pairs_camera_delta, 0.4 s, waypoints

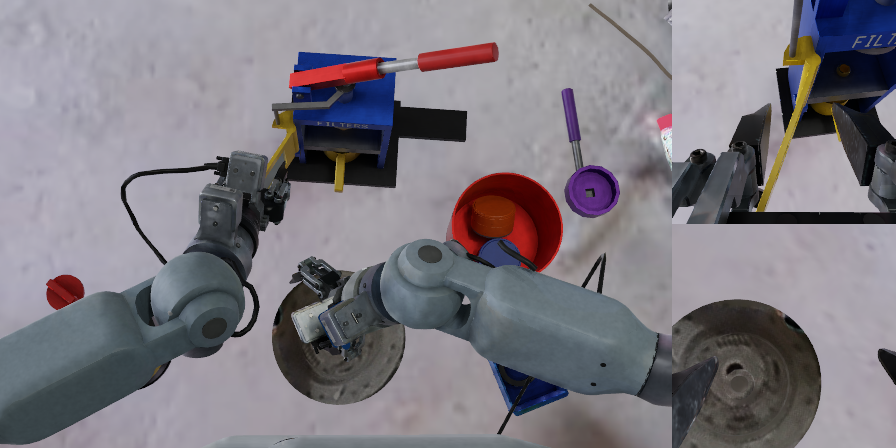R -41 128 1182, -46 20 86, -44 -90 -3, 101. L -91 -80 1109, 18 -54 83, 98 18 -9, 40. Camera 1329, 0 -19 -98

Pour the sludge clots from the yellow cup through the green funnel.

R: position x=+115 y=+4 z=+30 rotation rx=-6.2 ry=+9.9 rz=+10.9 grip=+1 | L: position x=+90 y=+1 z=+57 rotation rx=-4.9 ry=-2.6 rz=-3.6 grip=-1
